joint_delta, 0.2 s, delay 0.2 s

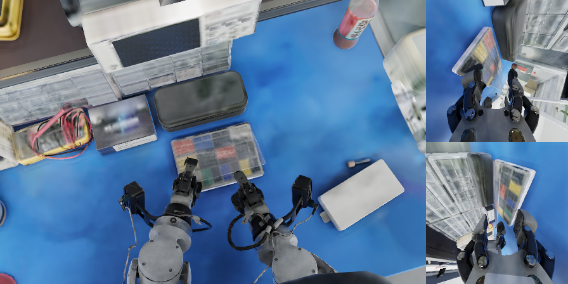R joints -106 -71 58 -122 17 27 -33, 358 -96 81, 86 12 -49, -49 -6 -87, 58. L joints 99 -99 -67 -107 18 32 -10, 412 3 79, 77 -38 -50, 45 -22 86, 50. Camera 204 7 973, 28 -7 -96, -26 -97 0

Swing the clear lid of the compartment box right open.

R468576569458547504574501 L475509527476464552550499
